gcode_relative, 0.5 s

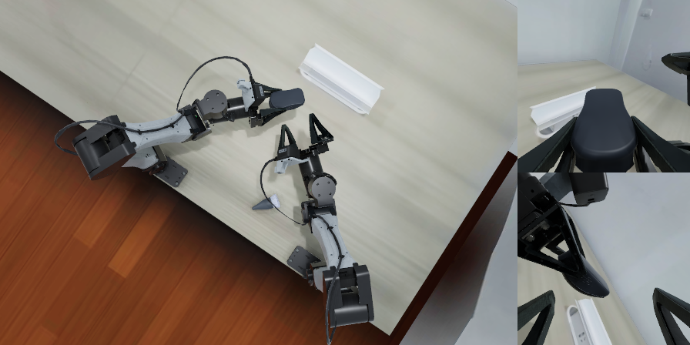R 306 0 244, 63 77 7, 46 -45 77, 98. L 336 78 222, 71 -70 -8, -68 -71 20, 53. Camera 105 -10 1157, 4 3 -100, 56 -83 0

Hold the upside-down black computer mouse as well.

T1 G91 G1 X-0.2 Y0.2 Z-0.2 A12.6 B16.0 C1.7 S97.8
T2 G91 G1 X0.3 Y-0.3 Z-0.7 A0.6 B-0.2 C-0.8 S12.7
